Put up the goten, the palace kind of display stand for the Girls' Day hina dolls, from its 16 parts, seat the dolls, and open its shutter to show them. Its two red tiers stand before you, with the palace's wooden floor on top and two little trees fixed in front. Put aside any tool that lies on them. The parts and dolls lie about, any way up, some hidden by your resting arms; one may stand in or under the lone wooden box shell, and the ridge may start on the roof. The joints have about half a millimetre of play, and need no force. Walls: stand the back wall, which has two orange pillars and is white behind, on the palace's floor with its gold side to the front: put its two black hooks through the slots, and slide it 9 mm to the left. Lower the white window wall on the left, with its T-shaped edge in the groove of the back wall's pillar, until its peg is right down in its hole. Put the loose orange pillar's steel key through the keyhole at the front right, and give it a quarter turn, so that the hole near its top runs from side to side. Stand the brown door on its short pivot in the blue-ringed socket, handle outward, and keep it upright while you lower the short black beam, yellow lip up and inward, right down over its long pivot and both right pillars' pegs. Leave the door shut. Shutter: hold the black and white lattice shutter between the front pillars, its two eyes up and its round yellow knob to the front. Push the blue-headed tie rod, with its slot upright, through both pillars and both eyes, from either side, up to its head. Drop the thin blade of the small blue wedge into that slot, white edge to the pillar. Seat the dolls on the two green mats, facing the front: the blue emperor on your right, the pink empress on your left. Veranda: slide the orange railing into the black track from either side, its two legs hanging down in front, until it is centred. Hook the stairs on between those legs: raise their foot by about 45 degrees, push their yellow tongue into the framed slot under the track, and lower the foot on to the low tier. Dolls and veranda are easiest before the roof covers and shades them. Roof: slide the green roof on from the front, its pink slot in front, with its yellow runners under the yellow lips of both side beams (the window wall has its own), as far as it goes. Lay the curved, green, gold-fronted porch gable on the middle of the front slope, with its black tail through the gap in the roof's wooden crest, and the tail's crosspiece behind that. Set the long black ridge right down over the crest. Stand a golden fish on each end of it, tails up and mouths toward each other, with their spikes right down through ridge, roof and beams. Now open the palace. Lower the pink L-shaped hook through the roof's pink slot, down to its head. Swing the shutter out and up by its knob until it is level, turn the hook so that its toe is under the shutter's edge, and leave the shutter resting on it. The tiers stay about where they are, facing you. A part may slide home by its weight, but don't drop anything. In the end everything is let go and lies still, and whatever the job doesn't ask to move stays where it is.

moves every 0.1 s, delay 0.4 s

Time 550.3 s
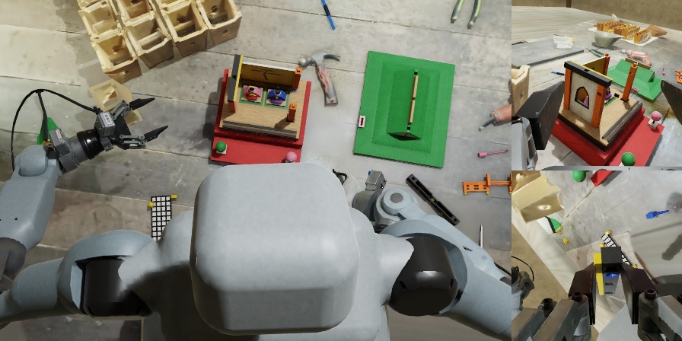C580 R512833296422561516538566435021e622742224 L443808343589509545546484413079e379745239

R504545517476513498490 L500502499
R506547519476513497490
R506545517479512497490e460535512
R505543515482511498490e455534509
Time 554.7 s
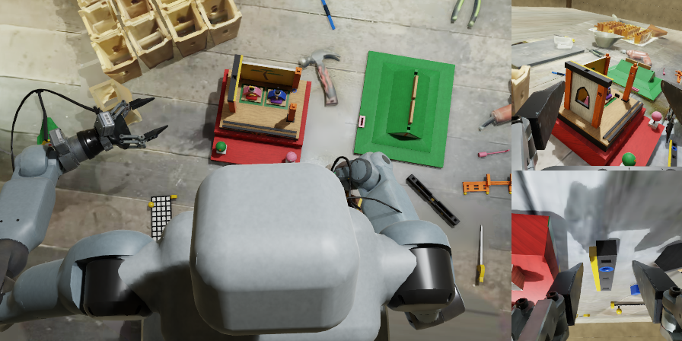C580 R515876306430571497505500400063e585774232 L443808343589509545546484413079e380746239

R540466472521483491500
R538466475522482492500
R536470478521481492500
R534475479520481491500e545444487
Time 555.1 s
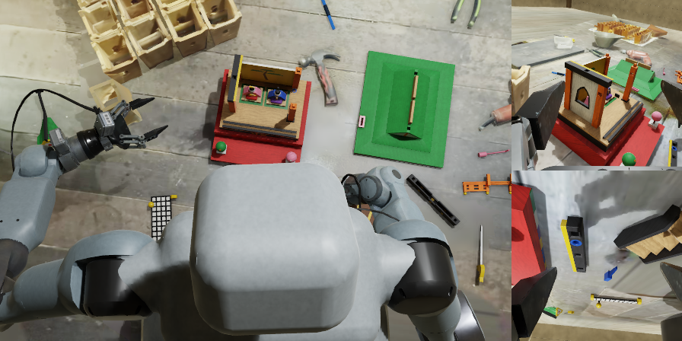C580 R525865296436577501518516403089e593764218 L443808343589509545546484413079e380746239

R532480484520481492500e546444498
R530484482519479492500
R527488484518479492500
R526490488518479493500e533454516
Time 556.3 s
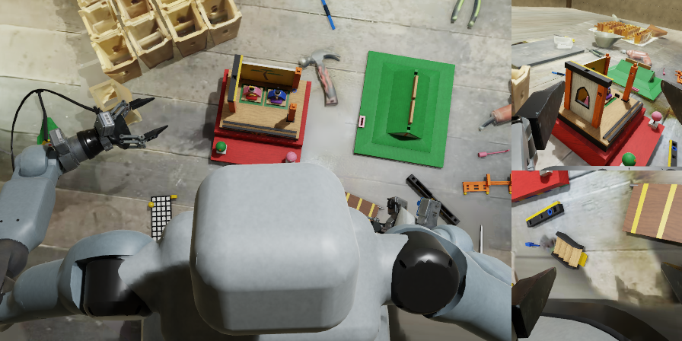C580 R563848282451584525585552492089e631715216 L443808343589509545546484413079e380746239

R527517506515476498500
R527518506514476499500
R528520509514476500500
R527522510514476501500
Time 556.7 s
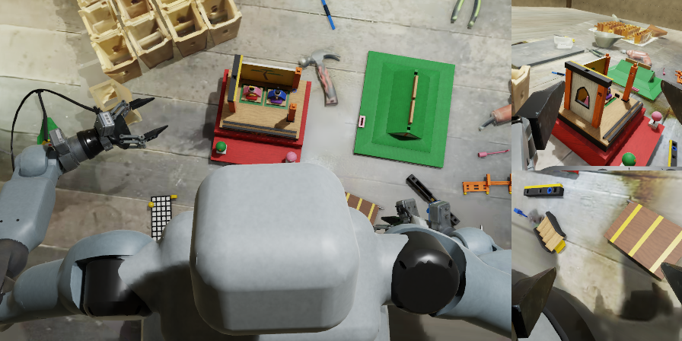C580 R572852282445580526582545535089e634714223 L443808343589509545546484413079e380746239

R525521510512479502500
R523520511511481502500
R511523510508486501500
R500526509506491501500
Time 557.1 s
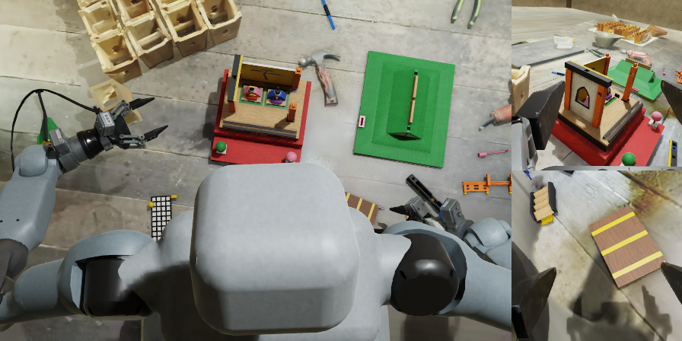C580 R580859284435574520561535571089e633723228 L443808343589509545546484413079e380746239

R492522505504494502500
R494518504502496501500
R498510503
R499504502
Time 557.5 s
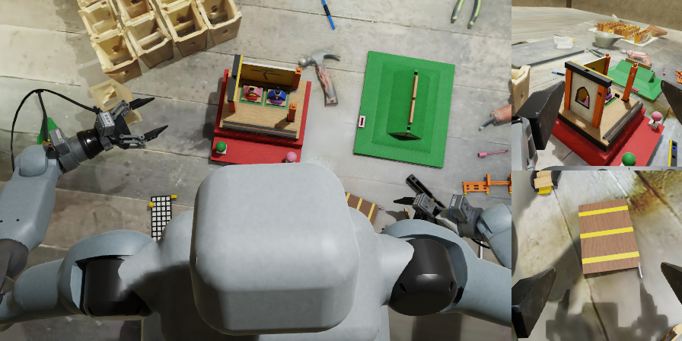C580 R584867287429570514543526587089e629735232 L443808343589509545546484413079e380746239

hold
hold
hold
hold
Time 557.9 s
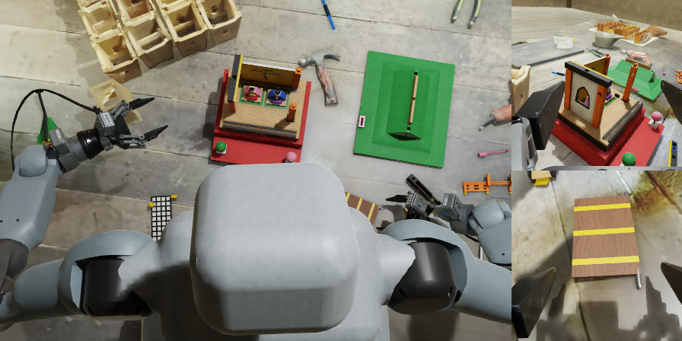C580 R583872288428569512539525588089e626742234 L443808343589509545546484413079e380746239

R498502500
R496504500
R494504500
R496503501
R496504501501500499500
R495504502
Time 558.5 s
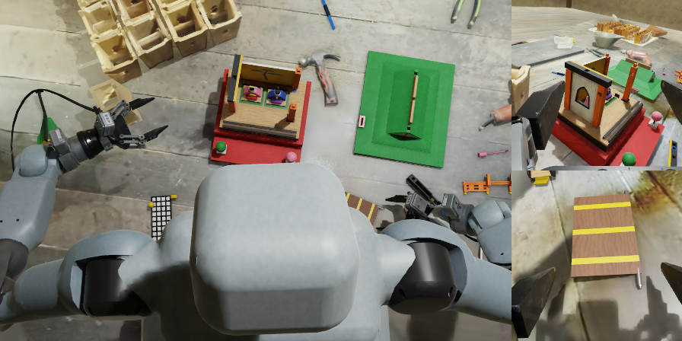C580 R581873288428569512539525589089e625743234 L443808343589509545546484413079e380746239

R493504501
R495503500
R496504501
R497505501
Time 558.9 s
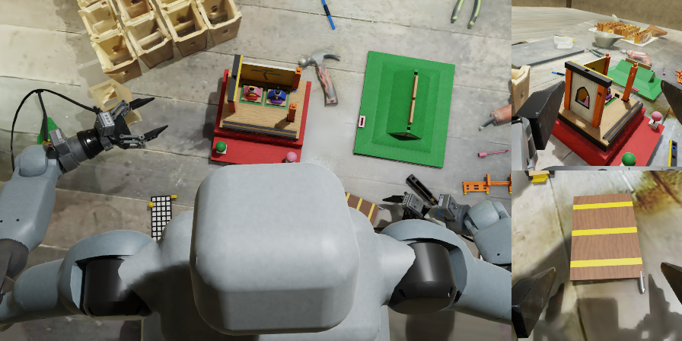C580 R580874288429569513539524589089e624744234 L443808343589509545546484413079e380746239

R496505502
R497505502
R496505502
R496505501
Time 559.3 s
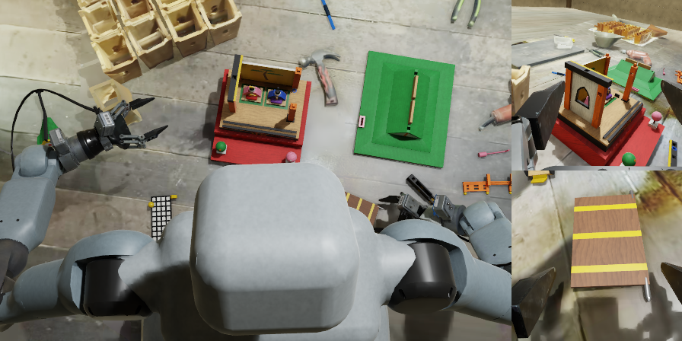C580 R578875288429569512539524589089e623745234 L443808343589509545546484413079e380746239

R496505501
R496505502
R496505502
R498503501500500500460
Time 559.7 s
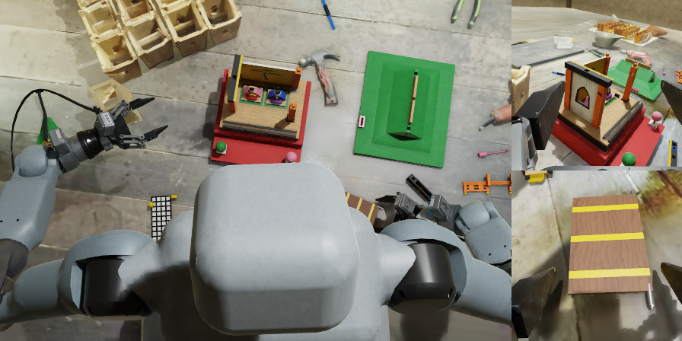C580 R576877288429569512539524589089e622747235 L443808343589509545546484413079e380746239

R501501500500500500460
R501500500500500500460
R501500501500500500460
R501500501500500500460
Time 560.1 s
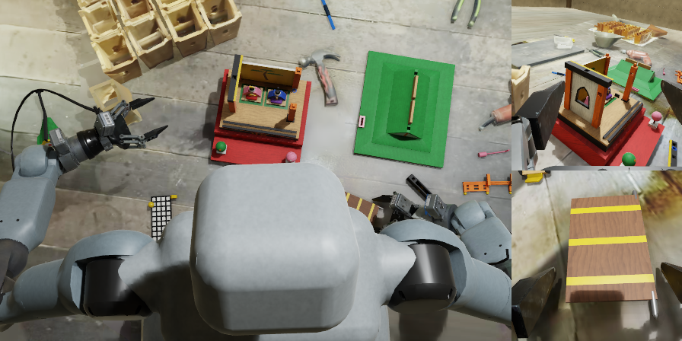C580 R574879289429569512539524589080e621749235 L443808343589509545546484413079e380746239

R500500501500500500460
hold
hold
hold
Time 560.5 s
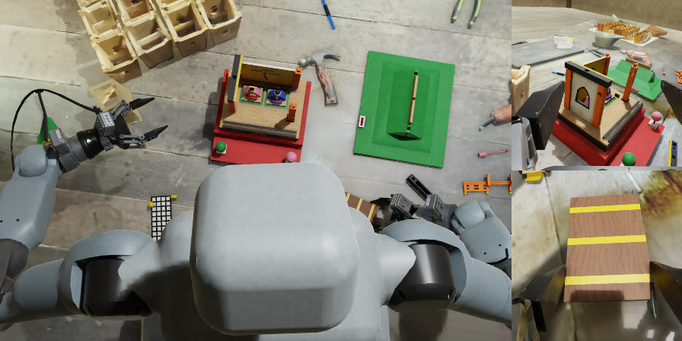C580 R575879289429569512539524589073e621749235 L443808343589509545546484413079e380746238

hold
R498490502500500501490 L508499498502502503460
R496480503499501502490 L517499496505504506460
R493468508499500505490 L527496493509508509460
R488461511498499508490 L533496491510510511468
R479456521495500511490 L541494491513512513480e500500498
R472455527492500514490 L547492490515513515490e502502498
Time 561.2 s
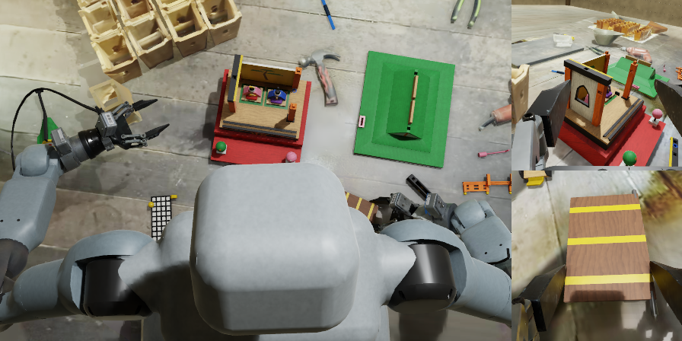C580 R574875290428568512539525589073e622747235 L446808343589512543545488411051e379746239

R466453535489500514490 L552490490516514516500
R466453537487500512490 L554489489517515516500
R464451535485501510490 L555489488517516517500
R464452535483502508490 L555490487517516517500
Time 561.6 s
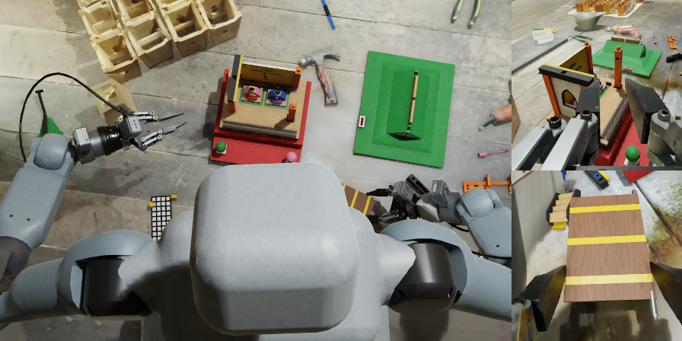C580 R566858296418556507534539586073e625744238 L461809339592525532530512405020e379745239

R467455531482504505490 L556489488517516516500
R470458530483506503490 L556489487517515516500
R475465523486506502490 L556489487517515516500
R479469521489506501490 L557489486516516516500
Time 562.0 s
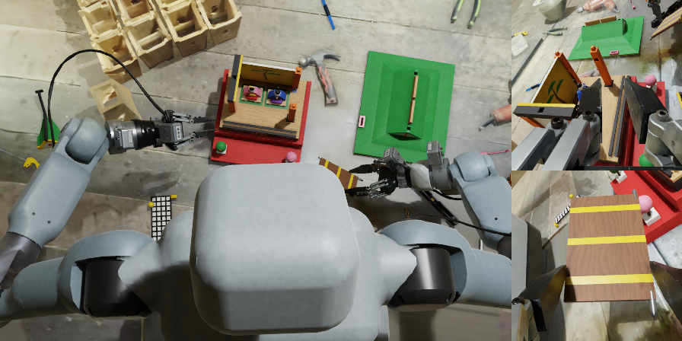C580 R552840309410544497529562573073e625745245 L480808334588544520502538408020e380747242

R485478515491505500490 L553491488515515515500
R489483512494503500490e506492510 L549493490514513513500
R495491507497501500490e507490511 L540502493508509508500
R499498501 L534510496504505503500
